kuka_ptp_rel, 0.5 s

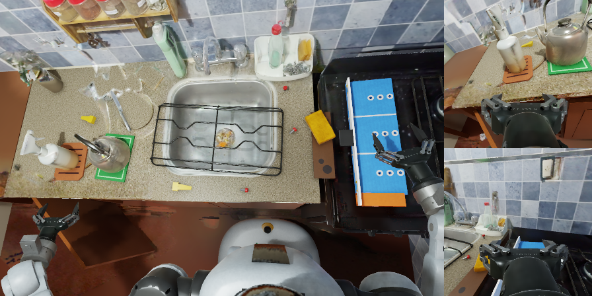R joints -104 59 70 134 41 -32 -22, 422 -345 574, 94 24 -26, 25 -97 1, 102. L joints 149 -57 -100 -97 -43 9 32, 197 740 458, 76 25 -60, 7 -95 -32, 100. Camera 148 7 1363, 26 16 -95, 3 -99 -16

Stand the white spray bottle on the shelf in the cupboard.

L: PTP_REL {A1 -5.92, A2 7.70, A3 -7.71, A4 2.89, A5 -16.57, A6 16.83, A7 -1.78}
L: GRIP(101.8)
